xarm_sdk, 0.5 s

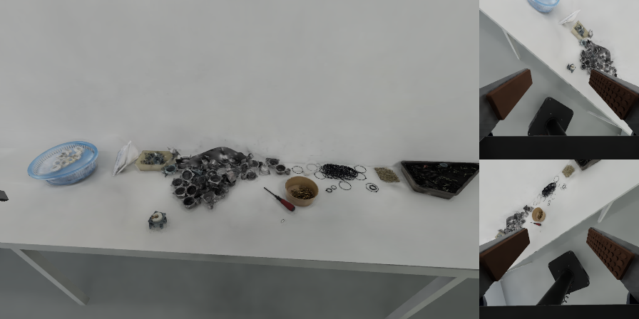R 253 -500 504, 57 7 -82, -50 -77 -41, 75. L 291 489 442, 58 -1 -82, 50 -78 37, 75. Base. Head 0 39. Camera 18 3 798, 77 0 -64, 0 -100 1
right.set_servo_cartesian([253.4, -499.8, 504.0, -153.5, -23.6, -44.2])
right.set_gripper_position(841)
left.set_servo_cartesian([290.6, 489.2, 441.9, 155.8, -26.5, 44.0])
left.set_gripper_position(850)
base.move(0.0, 0.0, 0.0)
head.move(0.0, 39.2)

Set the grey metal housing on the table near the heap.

right.set_servo_cartesian([253.4, -499.8, 504.0, -153.6, -23.6, -44.2])
left.set_servo_cartesian([290.5, 489.3, 441.8, 155.9, -26.5, 44.0])
base.move(25.0, -2.8, 0.3)
